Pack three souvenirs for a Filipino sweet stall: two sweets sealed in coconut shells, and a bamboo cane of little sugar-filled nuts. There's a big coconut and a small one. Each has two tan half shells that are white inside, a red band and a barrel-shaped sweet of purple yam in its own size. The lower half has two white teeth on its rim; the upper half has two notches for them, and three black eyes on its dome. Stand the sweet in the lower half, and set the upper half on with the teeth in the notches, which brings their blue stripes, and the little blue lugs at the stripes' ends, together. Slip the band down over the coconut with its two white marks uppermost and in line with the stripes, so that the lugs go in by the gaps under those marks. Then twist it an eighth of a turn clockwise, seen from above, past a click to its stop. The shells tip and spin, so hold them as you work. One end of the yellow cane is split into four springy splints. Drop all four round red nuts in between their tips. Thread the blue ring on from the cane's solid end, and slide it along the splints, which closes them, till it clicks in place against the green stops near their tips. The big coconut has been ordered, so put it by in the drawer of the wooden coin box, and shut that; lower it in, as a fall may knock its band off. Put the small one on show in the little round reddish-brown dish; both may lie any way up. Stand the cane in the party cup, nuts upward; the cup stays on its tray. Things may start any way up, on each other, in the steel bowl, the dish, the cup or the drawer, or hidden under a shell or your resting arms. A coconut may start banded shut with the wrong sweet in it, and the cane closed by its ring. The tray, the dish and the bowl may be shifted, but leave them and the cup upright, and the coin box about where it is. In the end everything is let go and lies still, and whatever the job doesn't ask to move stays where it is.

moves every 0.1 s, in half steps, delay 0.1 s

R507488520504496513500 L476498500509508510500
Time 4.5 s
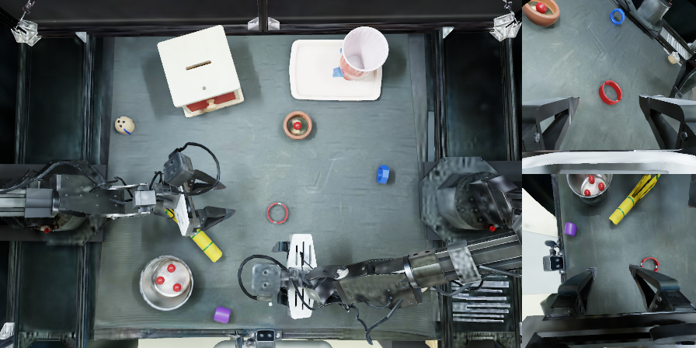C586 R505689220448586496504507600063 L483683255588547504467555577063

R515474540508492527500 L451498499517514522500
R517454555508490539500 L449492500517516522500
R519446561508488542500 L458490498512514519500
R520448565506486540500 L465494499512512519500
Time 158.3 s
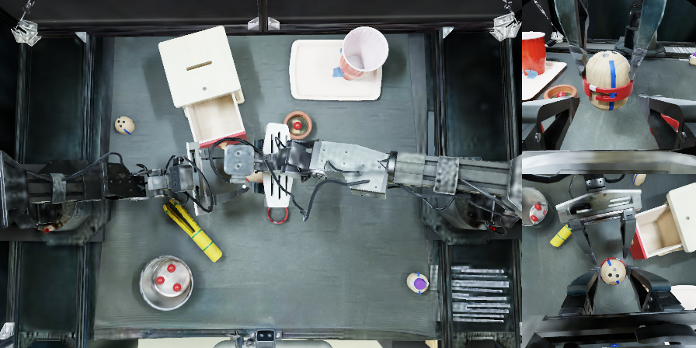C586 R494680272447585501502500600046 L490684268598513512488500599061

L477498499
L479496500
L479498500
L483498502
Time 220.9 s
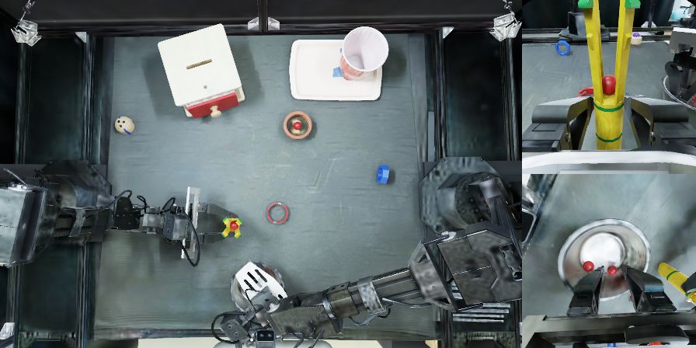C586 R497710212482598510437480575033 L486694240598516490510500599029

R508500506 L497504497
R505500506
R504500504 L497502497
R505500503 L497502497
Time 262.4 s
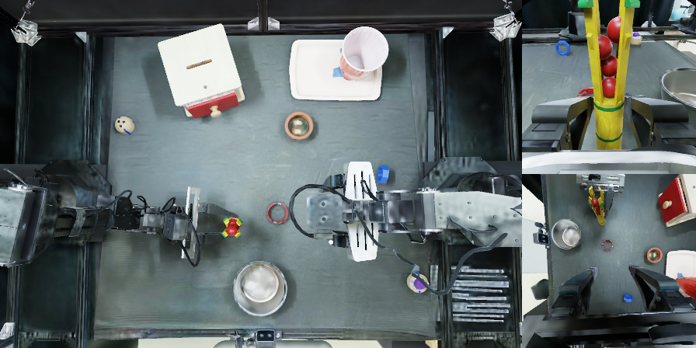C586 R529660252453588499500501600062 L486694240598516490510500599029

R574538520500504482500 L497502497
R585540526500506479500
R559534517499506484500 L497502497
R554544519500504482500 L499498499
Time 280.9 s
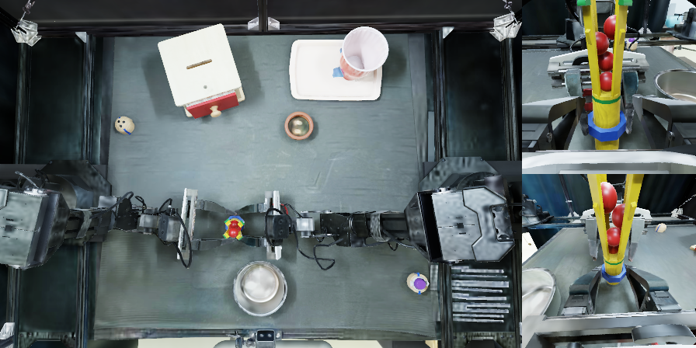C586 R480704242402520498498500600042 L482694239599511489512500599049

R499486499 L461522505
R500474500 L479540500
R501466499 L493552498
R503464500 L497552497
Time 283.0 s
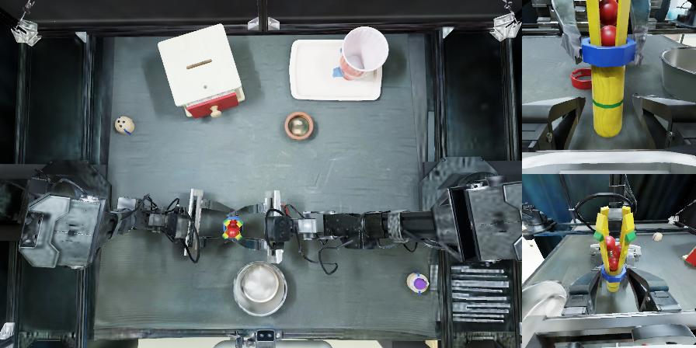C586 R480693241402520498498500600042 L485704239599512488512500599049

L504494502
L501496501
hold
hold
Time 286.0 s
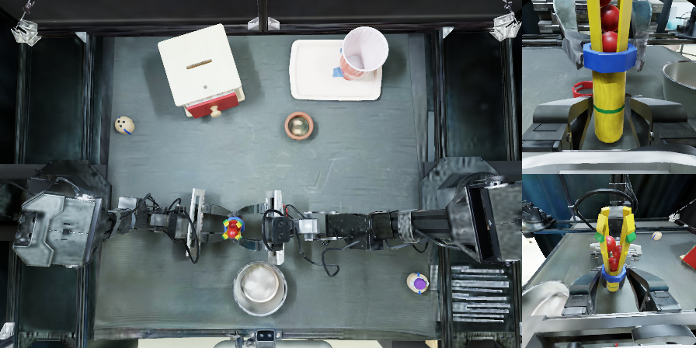C586 R481688242403525497498500600042 L487701239599508489511500599028

R493424498500500508490 L490518501501500507490
R496446498 L494508500
R493458498
R492462497
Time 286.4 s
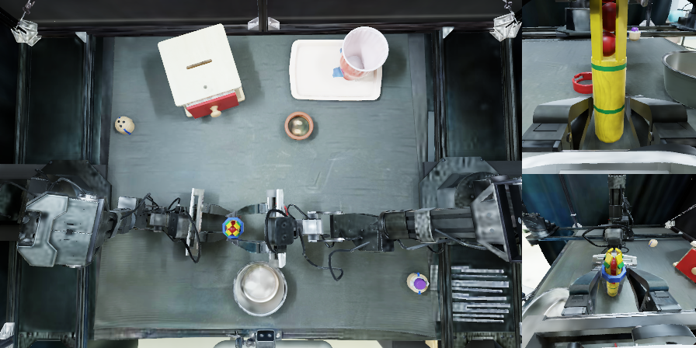C586 R482680242403523498498500600042 L486703240599511489511500599028

R490462498498500507490
R492464497500500506490
R492468497
R492470497
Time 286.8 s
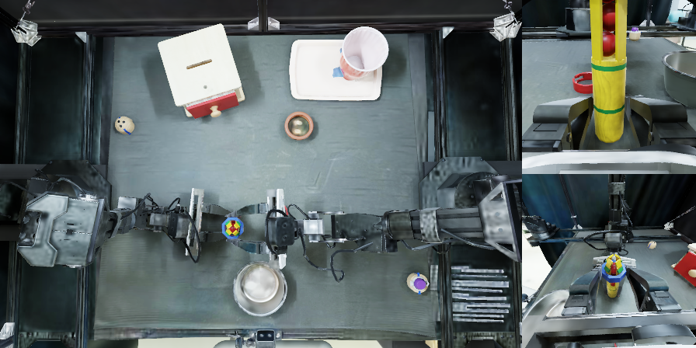C586 R481677242403523498498500600042 L486703240599511489511500599028

R492474497
R492484497
R492490494
R492490494
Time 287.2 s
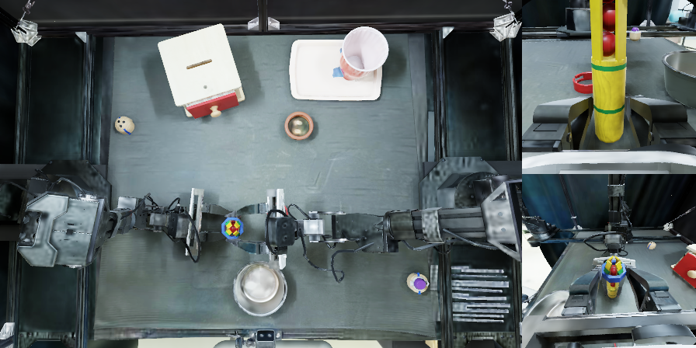C586 R481677242402522498498500600042 L486703240599511489511500599028

R492492497
R492492497
R492496497
R493496495
R493494495
R493494495
R495496497
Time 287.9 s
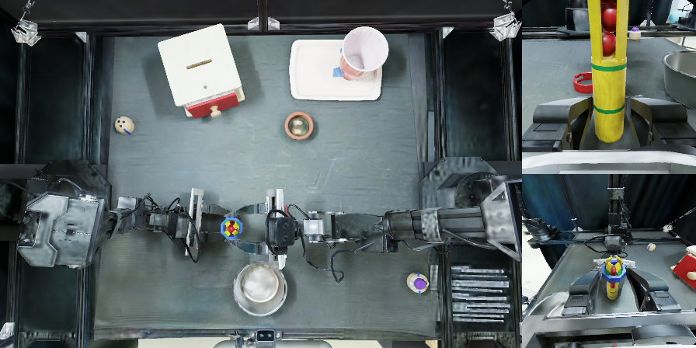C586 R481676242402521498498500600042 L486703240599511489511500599028

R497496497
R497494500
hold
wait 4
L501500501500500500535
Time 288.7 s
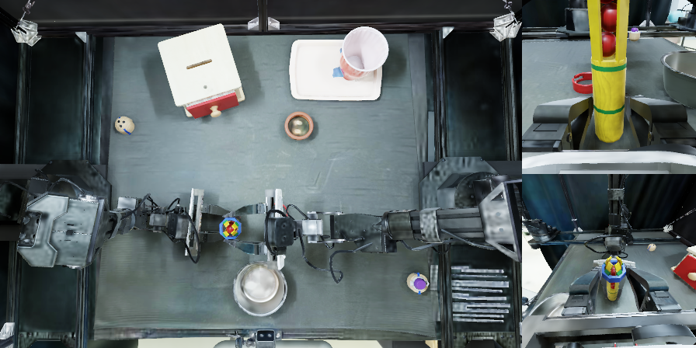C586 R480676242402521498498500600042 L486703239599511489511500599028

L500500503500500500535
L501498501499500499529
R503504500 L501498501499500499509
hold
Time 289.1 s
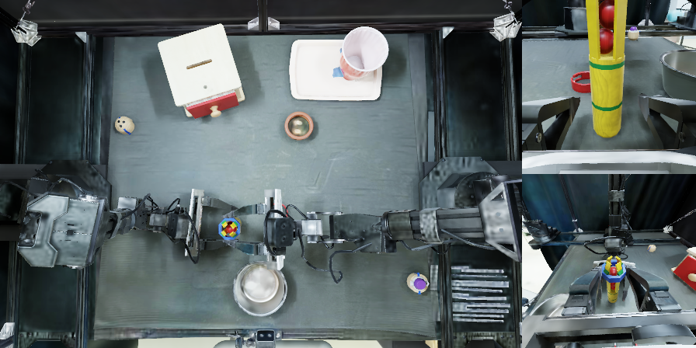C586 R480675242402520498498500600042 L486704239599511488512500599061

hold
L501498501
L486496505
L470494505
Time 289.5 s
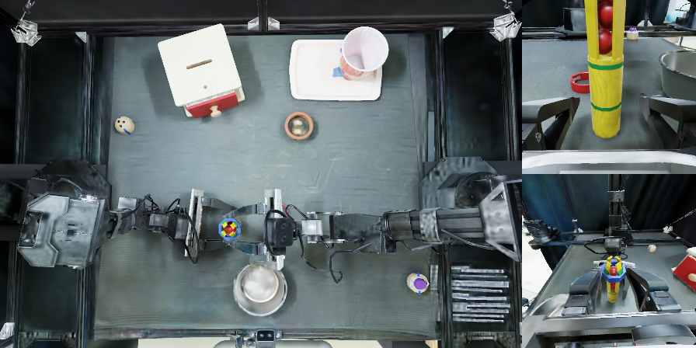C586 R480675242402520498498500600042 L485703239599511488512500599061

L444486507
L430474506501498501500
L447476504
R504476504 L466438507507494505500
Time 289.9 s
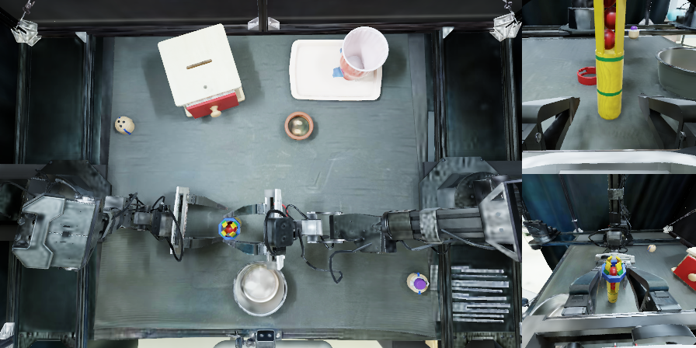C586 R480675242402520498498500600042 L476701240599512489511500599061

R507446507500502500490 L475404517514488509500
R521414527500508500490 L475384517516486512500
R534396544499514501490 L473386518515486514500
R544392555497516500490 L470398521512486516500
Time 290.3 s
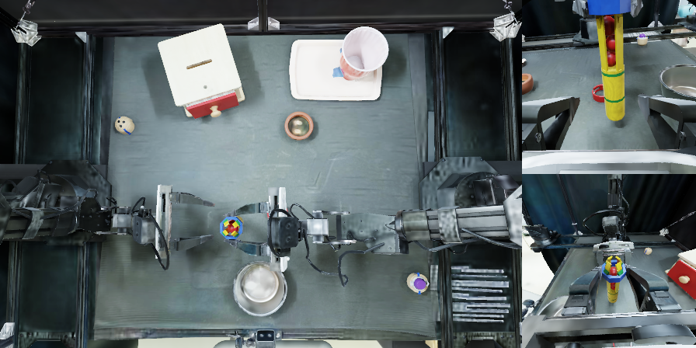C586 R483663245402520501501499600042 L472682244598518499503489599061

R549394561499518499490 L470408524510486518500
R544412555497516497490 L472432522504492513500
R537426547496514498490 L475450520498498510500
R529434538494512500490 L476464524500500508500
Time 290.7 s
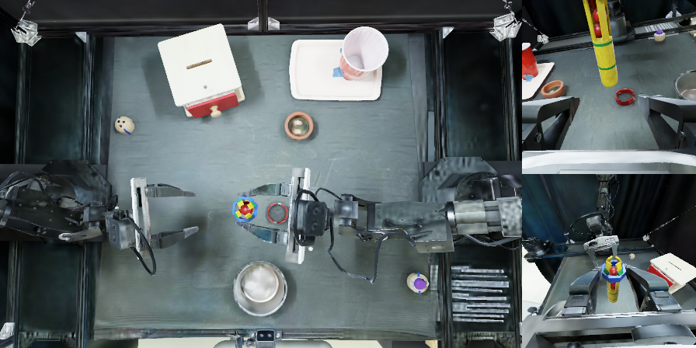C586 R491647254403521511511498599042 L466671249596527506499482598061

R529438541494512500490 L468468539501500507500
R532442544494512500490 L461470546503500506500
R525456537493510501490 L464480540504500504500
R525470540494508503490 L459492542507498507500
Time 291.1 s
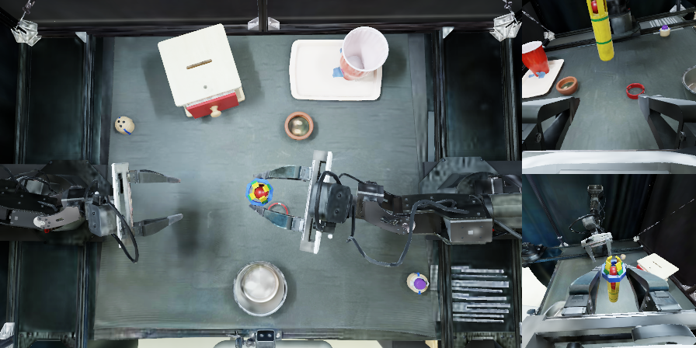C586 R497638261404521518518499598042 L459666257595530508498480598061

R530476543497508503490 L453500547511498512500
R537484550499510499490 L449500557509492513500
R525496534499508499490 L465504539505492512500
R529502538497510497490 L464506535510492518500
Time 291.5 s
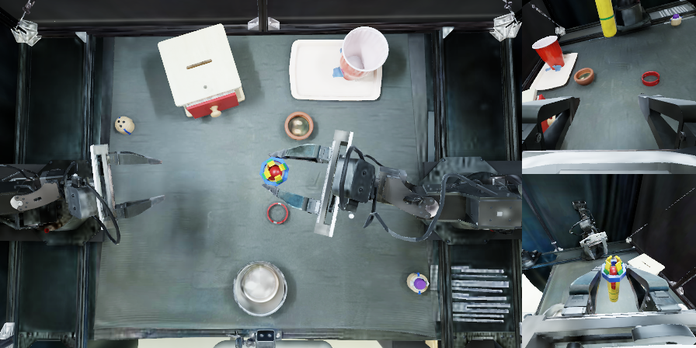C586 R503633269405520523524500597042 L451665266593533513495476597061

R540506548499512499490 L461504535517492522500
R550508562499514499490 L452504554521488527500
R533508546500510497490 L471492539516492515500
R532510544500510497490 L474490537509492516500
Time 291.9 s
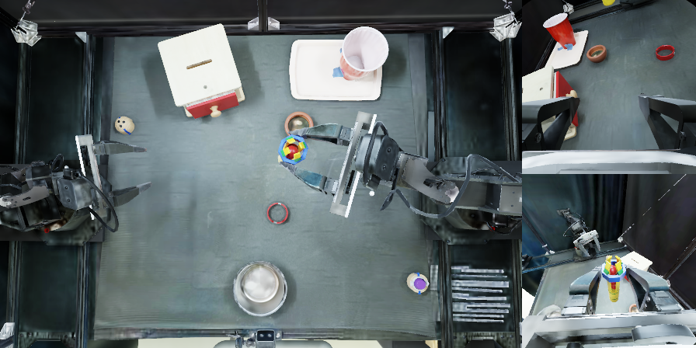C586 R511632278407519531532501595042 L443668273587544521494466594061

R537512547497512497490 L476486533505492520500
R546510561499516499490 L469486544503488524500
R533510546499512499490 L481484530503492516500
R532514541499510496490 L483488529499494517500
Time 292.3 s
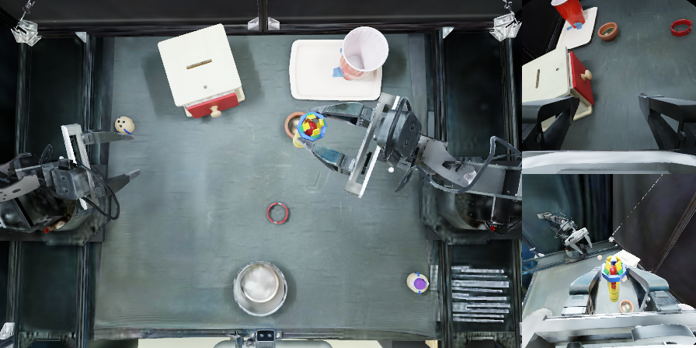C586 R519632287410519540541501591042 L437668278580554528493463593061

R538514549499512496490 L481490527497496521500
R546512563497518497490 L474490537496492525500
R530512546499512499490 L486488526496494517500
R530510543499512499490 L486488523495496518500
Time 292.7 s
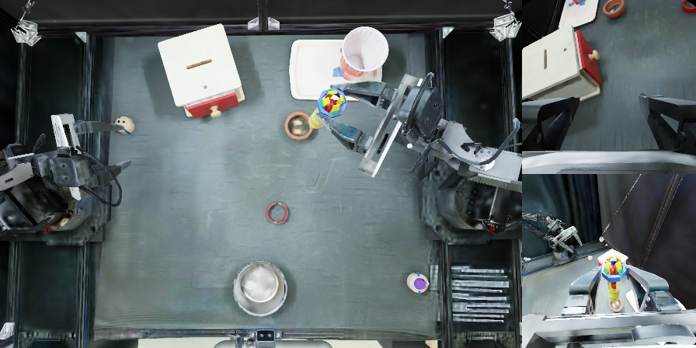C586 R526632296414519548549501587042 L433668283571564529494464593061

R536514549500514497490 L484488525492498521500
R546512563499518499490 L480490531489496526500
R533512546499514496490 L487490525492496518500
R530514546499514496490 L487488525490498519500
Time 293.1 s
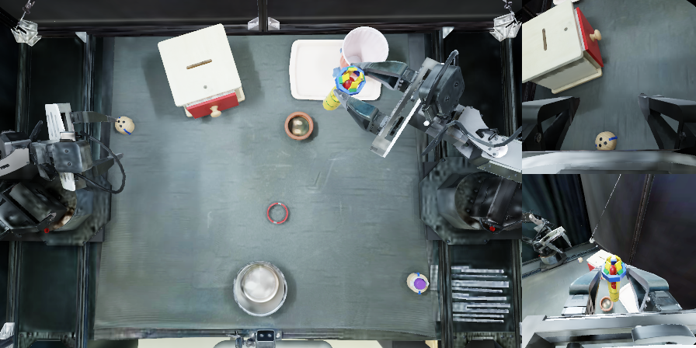C586 R534632305420518557558501582042 L429668286561574527497469595061

R533516549497514497490 L481488527486500523500
R539516556499518499490 L481490530484498525500
R543518561499520499490 L477492534481498527500
R543522561500520497490 L474494537478500530500
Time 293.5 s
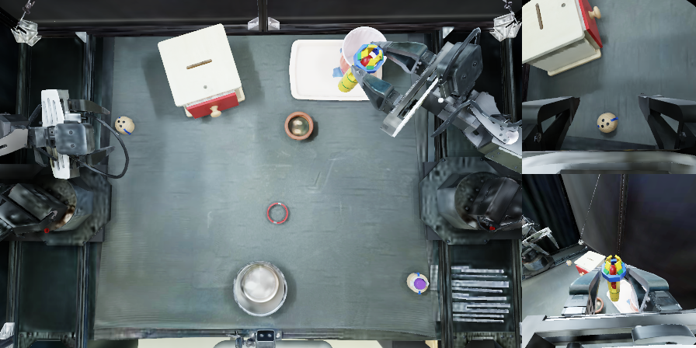C586 R542632313426518565567502575042 L425668290549585520500477597061

R529520544500512494490 L481494530483500520500
R523522538502510493490 L483508529484502515500
R523526538502510496490 L481522530482504516500
R527530543502510496490 L480544531482504510500
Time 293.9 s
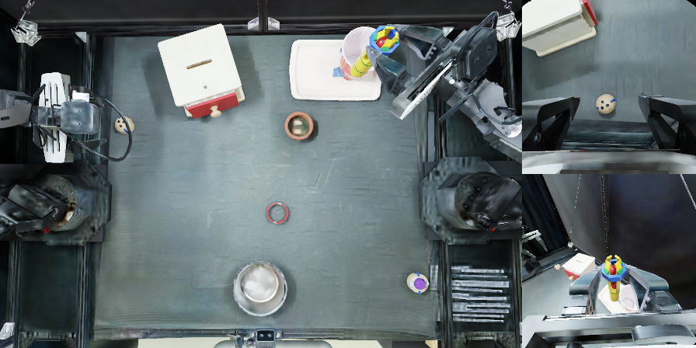C586 R548633320432516572573503568042 L420671294537592509503489599061

R527532545502510493490 L483556529487506504500
R518534535502506490490 L487552522489504499500
R515530532499504490490 L491558516492504497500
R517528531499504490490 L494570514492504494500
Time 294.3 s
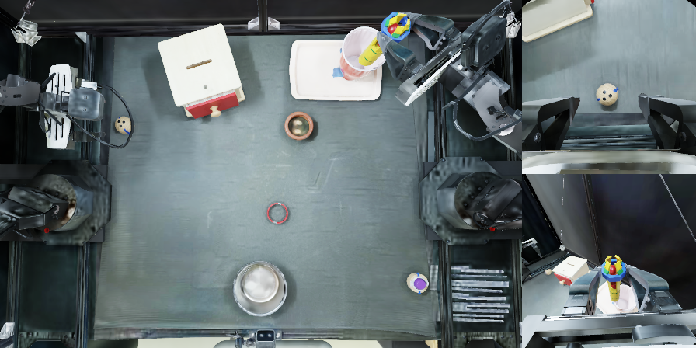C586 R553635326437516576577502564042 L417681298536593502507495600061

R518530532498506491490 L494574514492504494500
R514528525499504493490 L494554511493502495500
R510526523497504494490 L495546507493500495500
R509526522496502493490 L497542505495502494500
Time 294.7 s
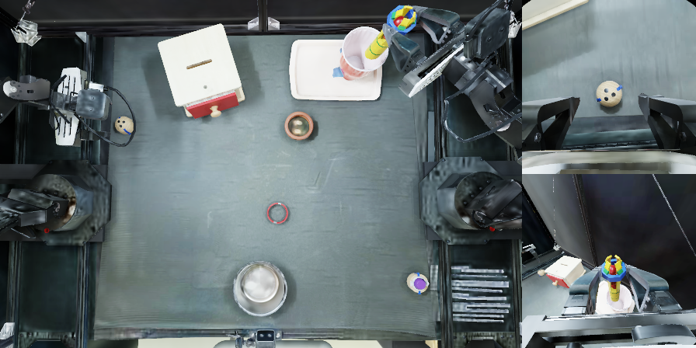C586 R556637330439516578579501561042 L415691300538593499509497600061

R509524522495502494490 L497540505496502496500
R509522519497502494490 L498532507496500496500
R506520516497502494490 L498526504
R503518516497502494490 L500522503
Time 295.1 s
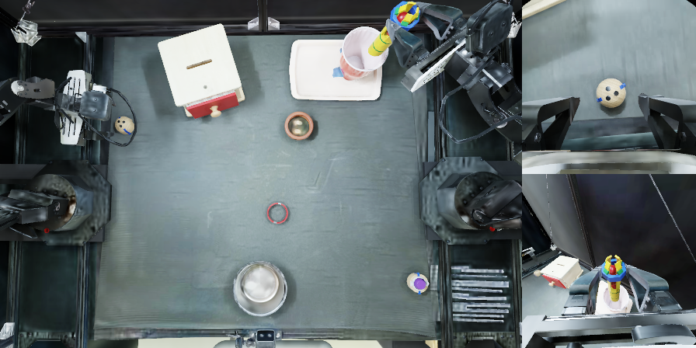C586 R558638332441517579580501560042 L414697301540592498510498599061

R504520513496502496490 L501520501495502497500
R502520514495502497490 L501518501
R504518513 L500516503
R505520514496502496490 L500516503
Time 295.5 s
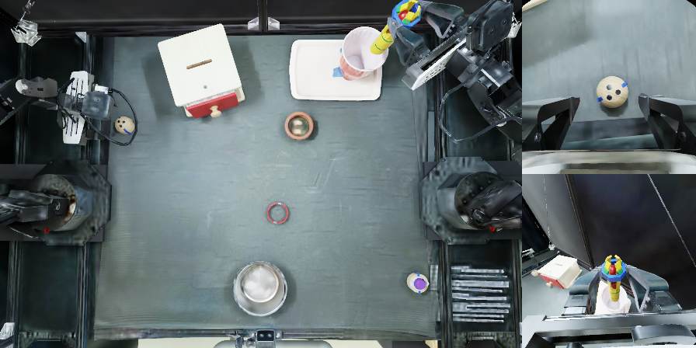C586 R559639333441518579580501559042 L414701302540592497511499599061

R502518511496502496490 L501512501
R501518510496502496490 L501506499
R500518508 L503502497
R500516508
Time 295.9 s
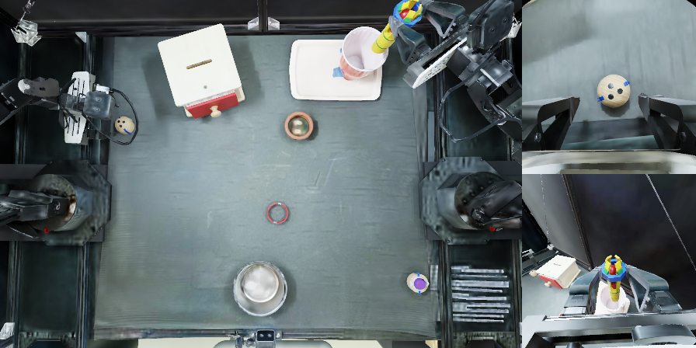C586 R559639333442518579581501559042 L413702302540592497511499599061

R498516507
R498512507
R498504504
hold
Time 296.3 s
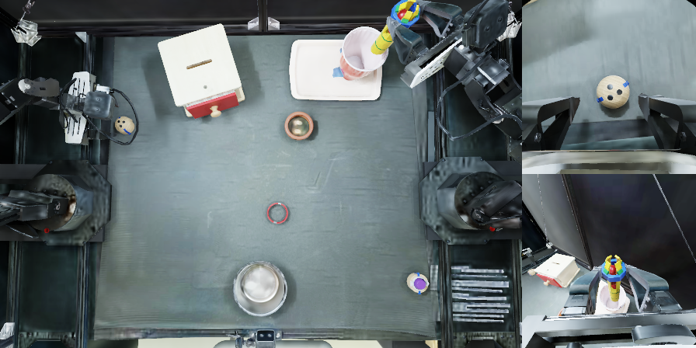C586 R559641334442520579581500559042 L414702302541591496511500599061

hold
hold
hold
hold
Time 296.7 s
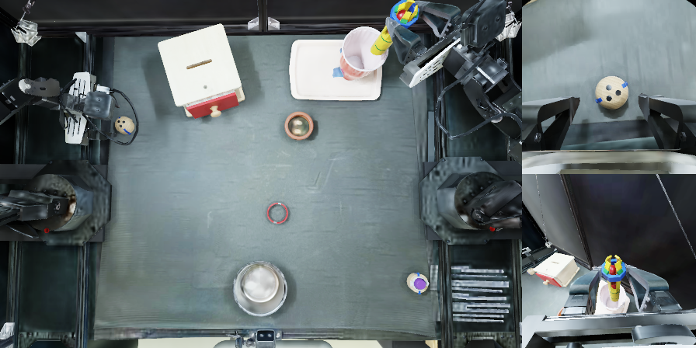C586 R559642334443521579581501559042 L414702302541591495511500599061

R488520511
R476542518
R476562516
R481576503
R489584497
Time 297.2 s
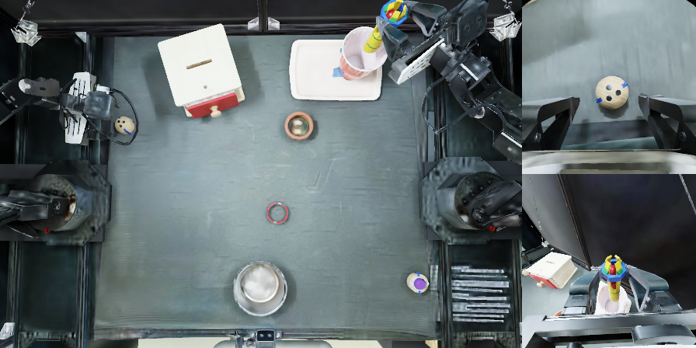C586 R556650338443520580582500558042 L414702302541591495511500599061

R495586494
R496580493 L501506501
R495572491 L501512501
R496558490 L500512500
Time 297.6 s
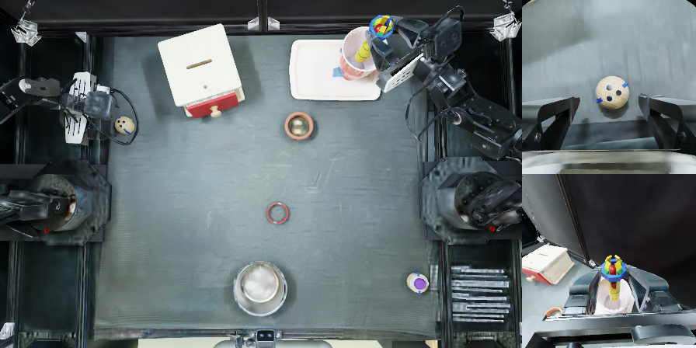C586 R556664338443520580582500558042 L414703302541591496511500599061

R495548488 L501518499
R496540490 L502522496
R498530489 L502520493
R498526489 L501520489
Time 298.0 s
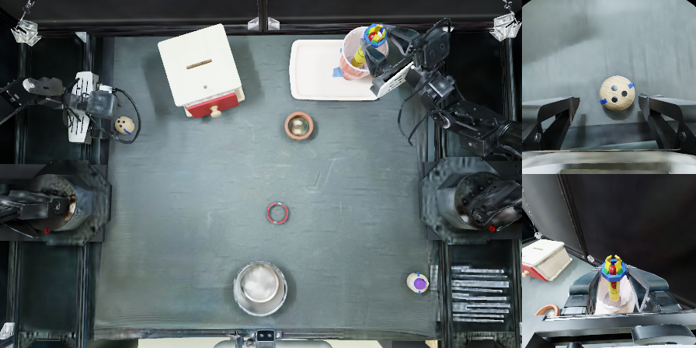C586 R556670338443520580582500558042 L414705303541591497510499599061

R498524489 L502520490
R498524489 L502520490
R498518489 L502516490
R498510489 L502516490
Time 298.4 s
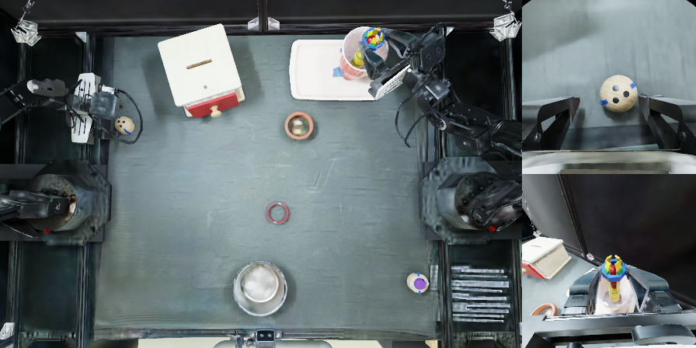C586 R556673338443520580582500558042 L414708304541591497510499600061

R498508489 L503518489
R498506489 L503522489497504500500
R498506489 L503516489
R498504489 L502510487
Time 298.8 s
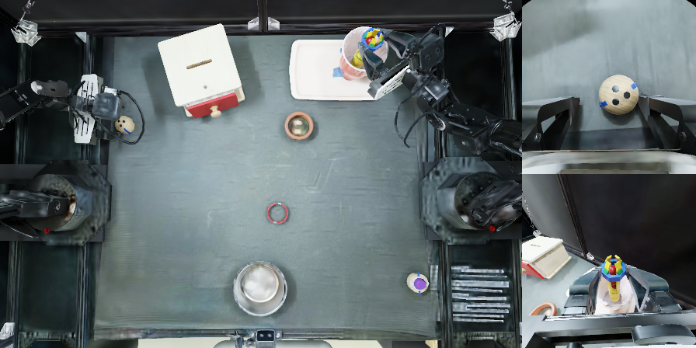C586 R556674338443520580582500558042 L414710304542591496511499599061

R498502491 L501506489
R499500493 L501504489
L500504492
L502504490
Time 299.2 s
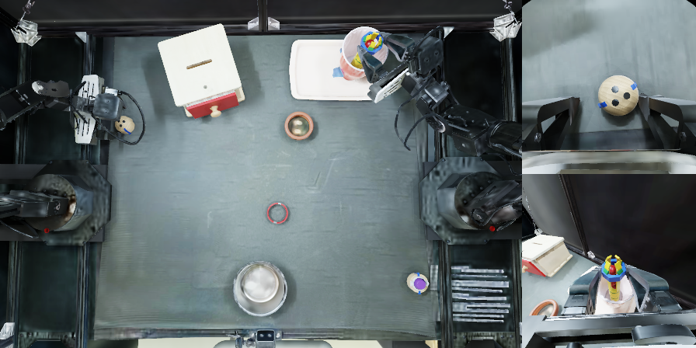C586 R555674337443521579581500559042 L414710303542591496511500599061

L500504492
L500504492
hold
hold
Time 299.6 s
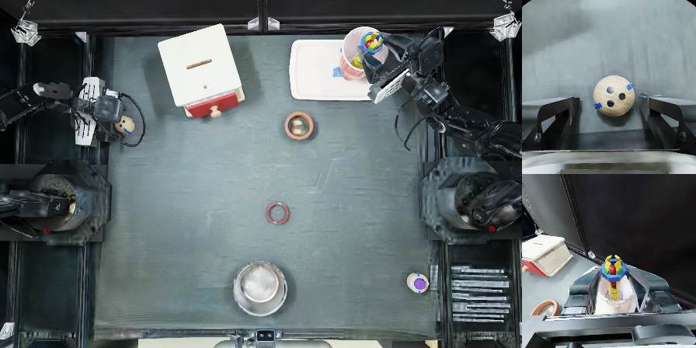C586 R555674337443520579581501559042 L415711302541591495511500599061

hold
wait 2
R499500501500500500522 L501500501501500499460
R500502500499500499522 L500498500501500499460
R500502500499500499519 L499498501500498500460
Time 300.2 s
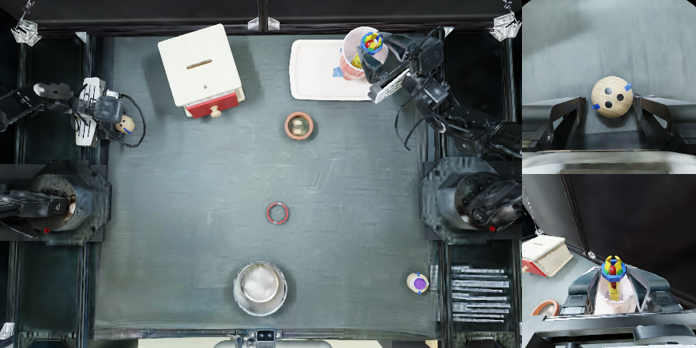C586 R555674337442520579581501559059 L415711302542591495512500599040

L499498501500498500460
L499498501500500500460
L499500501500500500460
hold
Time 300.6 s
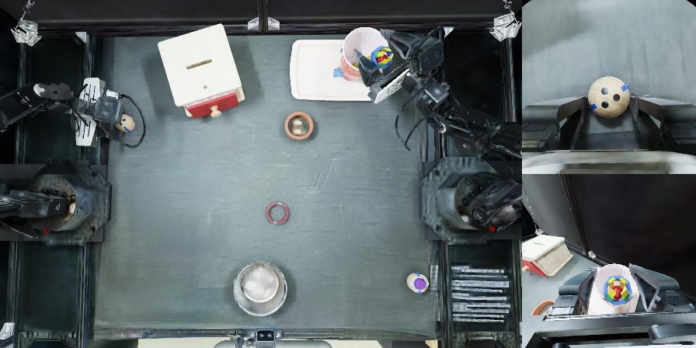C586 R555674337443521579581501559062 L415711302542591495512500599040

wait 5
R515488478 L501470499
R534478457 L506440497500502500490
R535482452 L507436502
R533490449493500495500 L529444496501516499490
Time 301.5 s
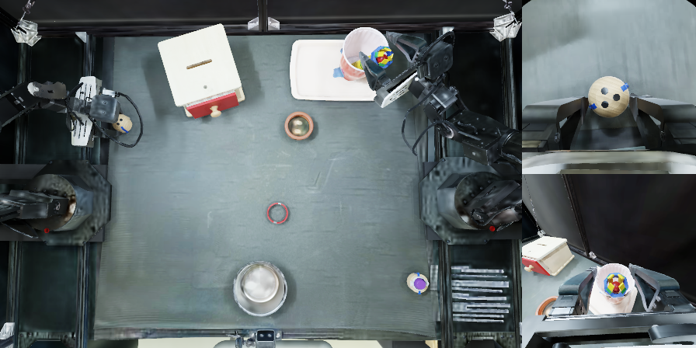C586 R559670332442519579581501559062 L415704301541591494511501599040

R532490442486500491500 L553448487501526499490
R527494449486500491500 L554456489503526500490
R521500452478498490500 L558462483503528500490
R517504453471494488500 L565460482501530499490
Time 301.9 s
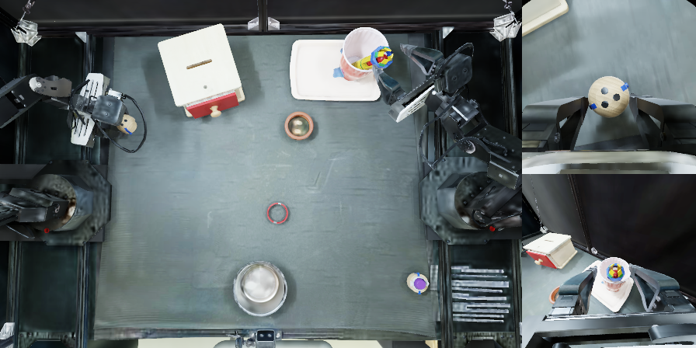C586 R564667323443528578581500559062 L422697298540591488525502597040

R511502455469494490500 L565462485503528497490
R508494461471492494500 L568462483503530497490
R509490462468490497500 L571460480503532497490
R510492469472490498500 L566464481501530499490
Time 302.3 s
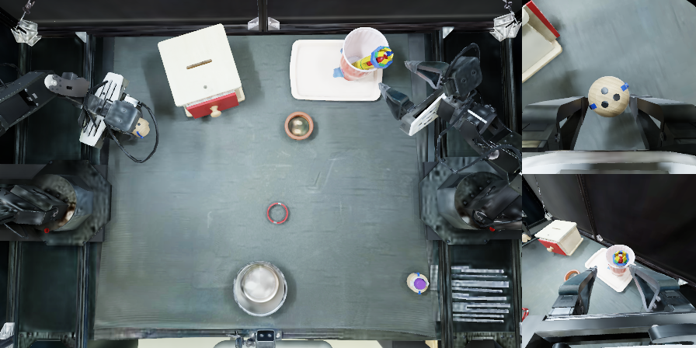C586 R565666314441544567577506563062 L433691295538591481542501591040

R509490468470488505500 L569466478500530500490
R506486465467488511500 L573466480501532499490
R505486469471492513500 L569470481501530499490
R506486465472494514500 L571480480501530499490
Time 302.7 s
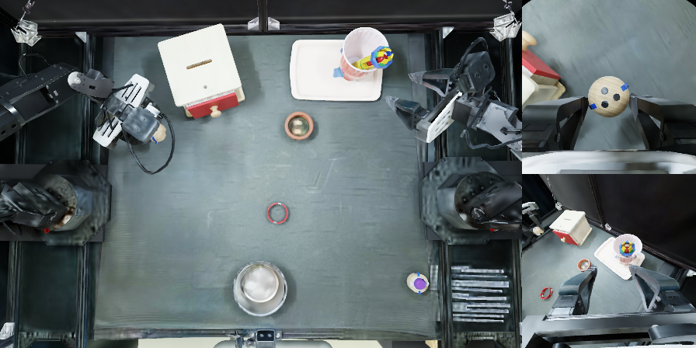C586 R567665308435553554572520567062 L444686291533591475559501581040

R508486458471492515500 L576486477501534499490
R509490468477494513500 L566488481501530499490
R511492464475498511500 L568500477501530499490
R510492454474500513500 L572510476503532497490
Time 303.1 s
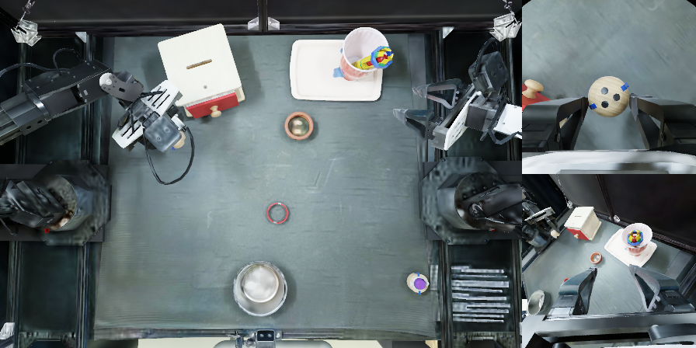C586 R568663300429555543567535565062 L454686287528591469571502570040

R508496458475502511500 L569512478502530496490
R511502452473506508500 L569518478502530496490
R512506441469508504500 L572526479502532496490
R512512441470508503500 L571522477502530496490
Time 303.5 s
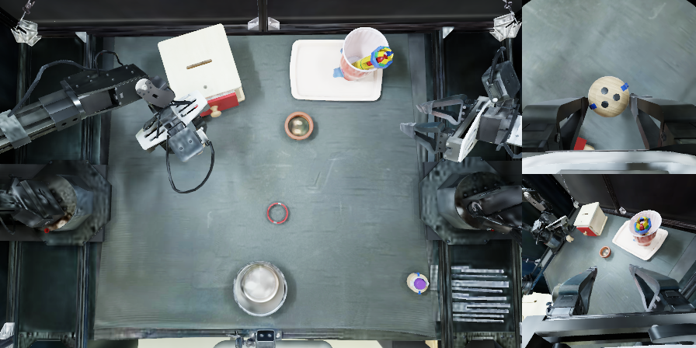C586 R570661291426556538566549557062 L465690284522591464583502556040

R515512436469506498500 L571524474502530496490
R517512426468506497500 L577526475502532496490
R515512430469506495500 L569526476502530496490
R514508431469502493500 L571526474502530496490
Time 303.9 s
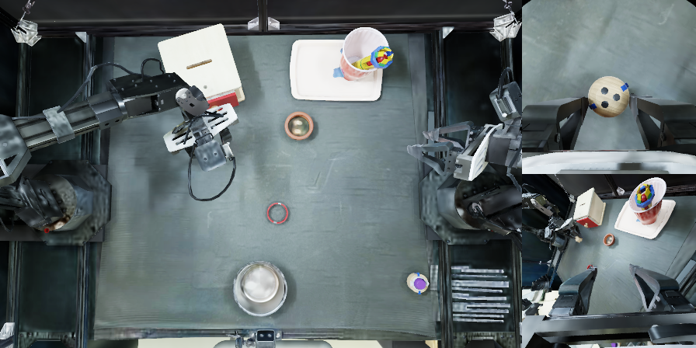C586 R573662279428562531569558543062 L476697280515591461592502540040

R514506431468500488500 L574528474502532496490
R513502440471498488500 L569524476502530496490
R515502436471492483500 L556530479500526497490
R518502433467492478500 L549534483502522496490
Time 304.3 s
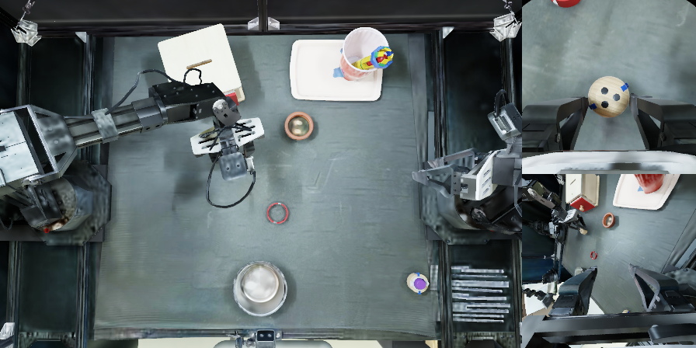C586 R576663267433572518573561530062 L486703276508591459597502524040

R517502426469484471500 L533540489502514496490
R515500430471480467500 L524538494502506496490
R513504437478476461500 L516520497
R514506444484478458500 L513502496
